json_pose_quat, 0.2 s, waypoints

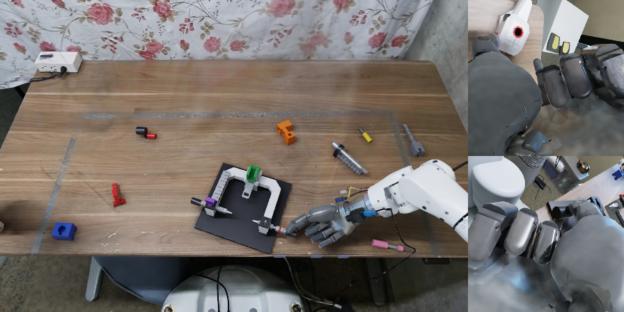R 334 -137 63, -41 91 -9, 4 11 99, 13, tips -47 -143 236, -47 -164 236, -18 -133 140, 0 -134 138, 15 -145 126. L 370 626 86, -43 24 -87, 51 86 -1, 60, tips -69 129 222, -71 201 222, -27 150 121, -12 153 121, 8 162 108. Camera 32 1 866, 55 -1 -84, -1 -100 0
{"right": {"position": [0.334, -0.137, 0.063], "rotation": [0.167, 0.126, -0.726, -0.655], "gripper": 0.013, "thumb": [-0.047, -0.143, 0.236], "index": [-0.047, -0.164, 0.236], "middle": [-0.018, -0.133, 0.140], "ring": [0.000, -0.134, 0.138], "little": [0.015, -0.145, 0.126]}, "left": {"position": [0.370, 0.626, 0.086], "rotation": [0.246, -0.255, -0.933, -0.062], "gripper": 0.060, "thumb": [-0.069, 0.129, 0.222], "index": [-0.071, 0.201, 0.222], "middle": [-0.027, 0.150, 0.121], "ring": [-0.012, 0.153, 0.121], "little": [0.008, 0.162, 0.108]}}

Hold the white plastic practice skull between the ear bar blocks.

{"right": {"rotation": [0.167, 0.126, -0.726, -0.656], "gripper": 0.000, "thumb": [-0.047, -0.142, 0.236], "index": [-0.047, -0.164, 0.235]}, "left": {"position": [0.366, 0.636, 0.080], "rotation": [0.255, -0.241, -0.934, -0.072], "gripper": 0.062}}
